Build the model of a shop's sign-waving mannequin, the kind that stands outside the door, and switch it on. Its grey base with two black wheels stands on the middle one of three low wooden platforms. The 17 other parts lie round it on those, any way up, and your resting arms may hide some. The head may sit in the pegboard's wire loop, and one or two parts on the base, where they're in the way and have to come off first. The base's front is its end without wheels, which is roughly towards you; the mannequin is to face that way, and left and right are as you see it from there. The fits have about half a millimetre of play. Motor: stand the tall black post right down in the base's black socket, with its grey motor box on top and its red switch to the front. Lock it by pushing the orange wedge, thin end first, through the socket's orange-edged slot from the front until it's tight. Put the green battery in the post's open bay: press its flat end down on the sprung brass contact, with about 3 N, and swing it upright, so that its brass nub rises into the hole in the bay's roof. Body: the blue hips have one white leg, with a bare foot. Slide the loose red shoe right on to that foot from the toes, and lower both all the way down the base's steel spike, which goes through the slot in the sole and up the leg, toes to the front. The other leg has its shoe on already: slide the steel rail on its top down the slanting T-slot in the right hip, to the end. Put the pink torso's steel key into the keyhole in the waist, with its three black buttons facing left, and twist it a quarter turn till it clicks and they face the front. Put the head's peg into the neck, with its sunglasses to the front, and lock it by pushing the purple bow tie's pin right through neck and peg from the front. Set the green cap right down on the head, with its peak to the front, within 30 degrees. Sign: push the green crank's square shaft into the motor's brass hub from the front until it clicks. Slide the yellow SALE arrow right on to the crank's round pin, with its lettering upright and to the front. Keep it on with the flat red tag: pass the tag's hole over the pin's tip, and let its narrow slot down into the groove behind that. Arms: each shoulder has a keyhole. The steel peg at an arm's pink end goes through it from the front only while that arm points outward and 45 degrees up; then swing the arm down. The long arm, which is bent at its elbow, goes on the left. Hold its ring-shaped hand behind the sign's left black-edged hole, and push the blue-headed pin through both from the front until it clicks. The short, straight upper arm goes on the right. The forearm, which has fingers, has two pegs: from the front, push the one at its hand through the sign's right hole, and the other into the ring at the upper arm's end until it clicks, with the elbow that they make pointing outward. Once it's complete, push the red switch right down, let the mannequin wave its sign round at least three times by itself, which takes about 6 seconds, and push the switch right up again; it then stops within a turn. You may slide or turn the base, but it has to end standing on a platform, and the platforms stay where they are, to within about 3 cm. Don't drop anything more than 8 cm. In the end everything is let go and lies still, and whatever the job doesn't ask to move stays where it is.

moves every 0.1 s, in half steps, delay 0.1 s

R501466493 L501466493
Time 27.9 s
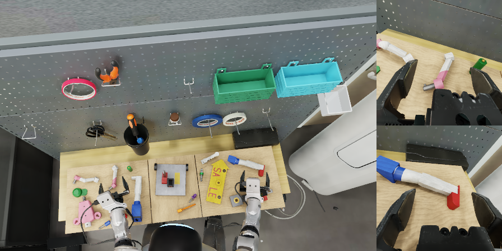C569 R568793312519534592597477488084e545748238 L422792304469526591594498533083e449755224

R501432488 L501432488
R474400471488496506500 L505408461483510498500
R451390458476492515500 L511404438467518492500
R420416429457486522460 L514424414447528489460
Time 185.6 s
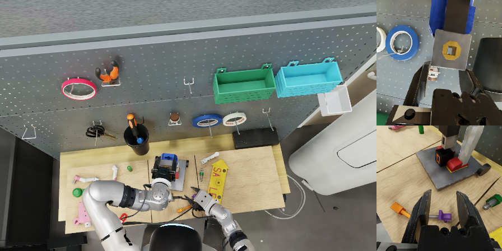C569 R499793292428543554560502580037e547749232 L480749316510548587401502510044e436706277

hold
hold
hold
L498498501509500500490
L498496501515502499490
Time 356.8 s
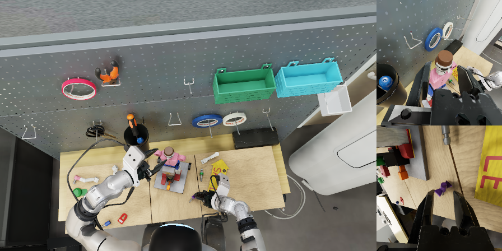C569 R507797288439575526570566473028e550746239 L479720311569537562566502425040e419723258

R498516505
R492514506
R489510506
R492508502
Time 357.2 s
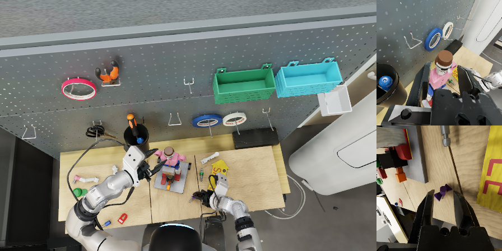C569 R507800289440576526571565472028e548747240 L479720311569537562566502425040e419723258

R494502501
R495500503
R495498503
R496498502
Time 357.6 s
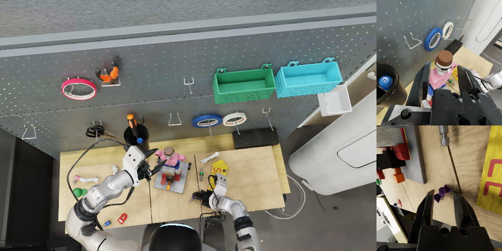C569 R507800289440576526571565473028e548747241 L479720311569537562566502425040e419723258

R496498502
R496498502
R496498502
R496498502
R496498502
R496498502
R496498502
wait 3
R498500501503500501473
R498500501501500502473
R500500500500500500486
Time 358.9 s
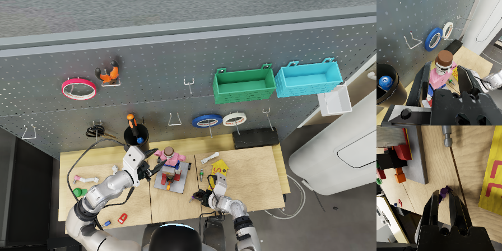C569 R506800289440575527570566473009e547747241 L479720311569537562566502425040e419723258

R501502497500500500492
R501502497499500498492
R501502497499500498492
R501488497
R501474497
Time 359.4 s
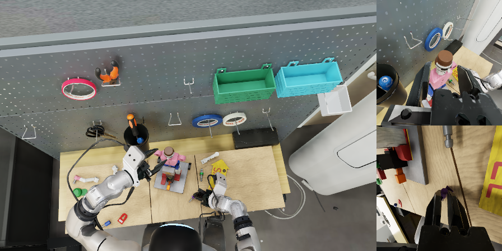C569 R507800289441576526572565474009e548747240 L479720311569537562566502425040e419723258

R499448498
R500432500
R500448500
R499472498e493506490
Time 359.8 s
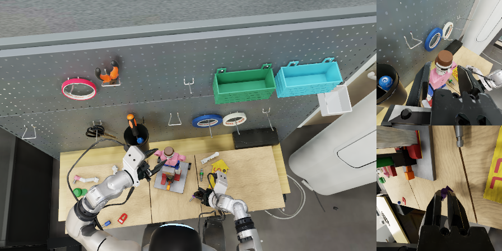C569 R506791290441576527572565474009e548747239 L479720311569537562566502425040e419723258

R501492497e492506493
R504498498
R508502498
R505502497
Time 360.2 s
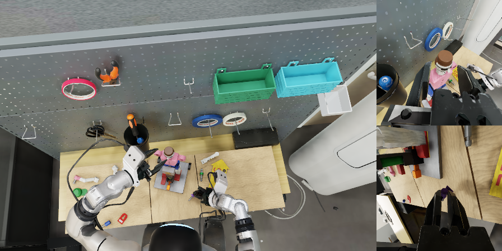C569 R506790290440575526571566474009e547748239 L479720311569537562566502425040e419723258

R505502497
R505502497
R505502497
R505502497
R505502497
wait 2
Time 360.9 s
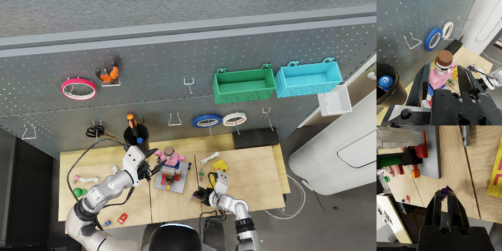C569 R507790289440576526571565473009e548748238 L479720311569537562566502425040e419723257

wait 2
R498488510518492495492 L481526494496504502500
R498478522535482489492 L460552487490508503500
R494462528553468481492 L435576493494508505500
R487452527561460479492 L430580496500510504500
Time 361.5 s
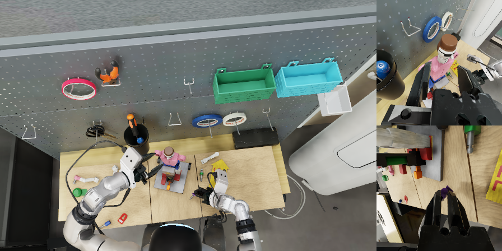C569 R507787292441574533576565490009e550747238 L474730308572542555563495422040e417726251

R481440524569452480492 L439570509508506503500
R473436518569450480492 L454552519514504502500
R470436507567448481492 L479524515513504500500
R465432498565446482492 L492512506505502502500
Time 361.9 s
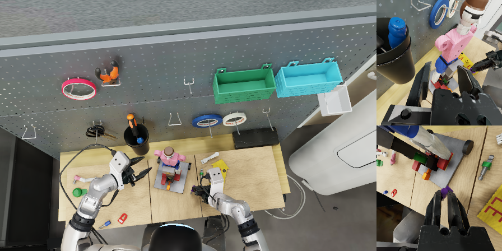C569 R503777294438566543579550536009e555744239 L465742310573541556562498421040e416729243

R464430492565444482492
R461428491565444482492
R461426493568448483492
R461424498570450482492
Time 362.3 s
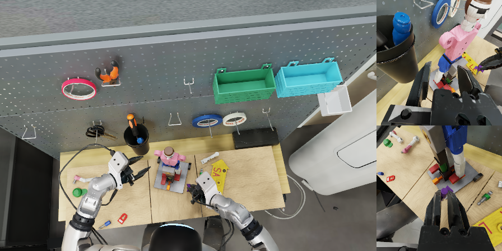C569 R498765293431557544564521574009e560739241 L464742310573541556561498421040e416730243

R461420502572452483492
R462418504572454483492
R461418507575458484492
R460420509577462483492
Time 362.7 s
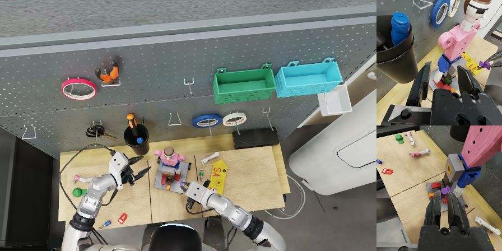C569 R491752293423545545541481589009e562734246 L465742310573541555561499421040e416730243

R462426509577464478492
R463432508575466475492
R467444506574468469492
R469454505573472467492
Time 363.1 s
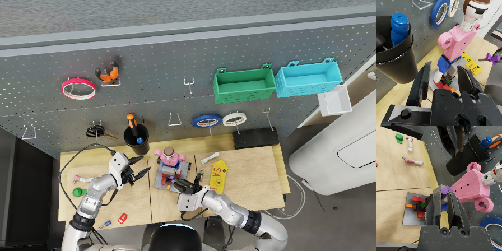C569 R484740293419536545516440578009e562728254 L465742310573541555561499421040e416730243

R476466506568476462492
R479474507565480460492
R488484511558486456492
R490490512556490455492
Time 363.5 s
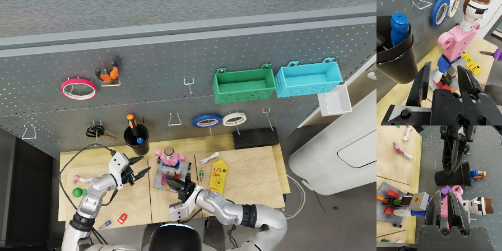C569 R480735293420538547489414550009e560721261 L465742310573541555561499421040e416730243

R497492515550494458492
R498494519545498461492e477476530
R503494523542502463492e475478526
R504490525542504465492
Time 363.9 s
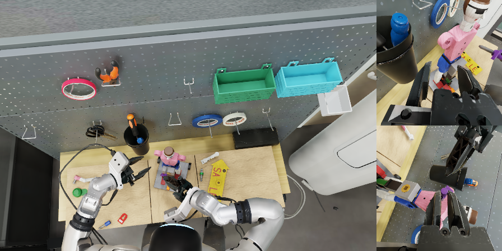C569 R478736293428545553464411527009e556715267 L465742310573541555561499421040e416730243

R508488528537504472492
R507490523529504478492
R505490518519504488492
R501486515513504495492
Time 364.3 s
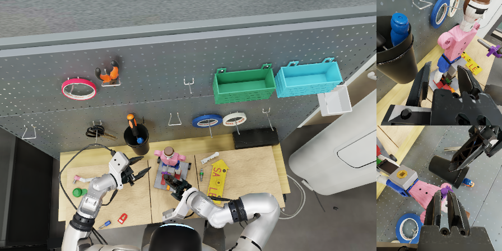C569 R479736296435547560450414513009e553712270 L465742310573541555561499421040e416730243

R499486512509502500492
R498484510508502503492
R497484511508500503492
R497484511508502503492
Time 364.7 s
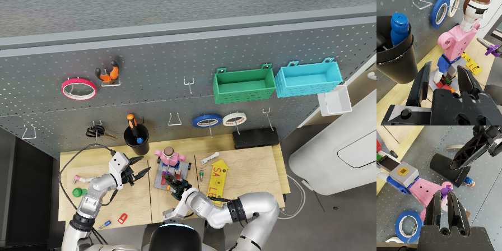C569 R480736296436547561450415514009e552712271 L465742310573541555561499421040e416730243

R497484511508500503492
R499484512508502503492
R499484512507502501492
R497484511508502503492
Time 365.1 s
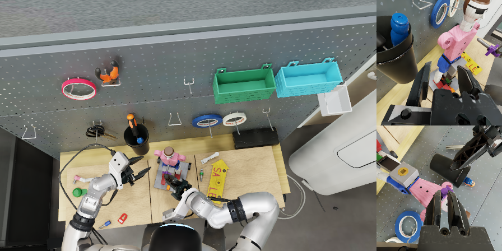C569 R480736296436547561450415513009e552712271 L465742310573541555561499421040e416730243

R497484511508502503492
R497482511508500503492
R497482511508500503492
R497484511508500503492
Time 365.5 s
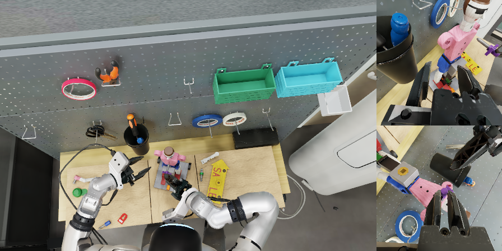C569 R480736296436547561449415513009e552713271 L465742310573541555561499421040e416730243

R497484511508502503492e503526492
R497484511508502503492e504554482
R497478513511502503492e502572474
R498470519513502503492e497570472
